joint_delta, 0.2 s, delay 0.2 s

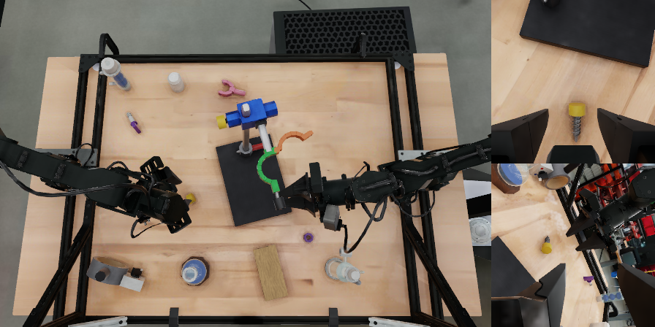R joints 17 72 24 33 11 -63, -74 -88 193, -9 96 -25, 37 27 89, 36. L joints -17 82 47 -34 -17 137, -47 158 94, 17 -40 -90, -88 -47 4, 49. Camera -160 -3 949, 21 1 -98, 0 -100 -1

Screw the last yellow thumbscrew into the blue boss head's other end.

R460564486567416529501 L484550503503510493501
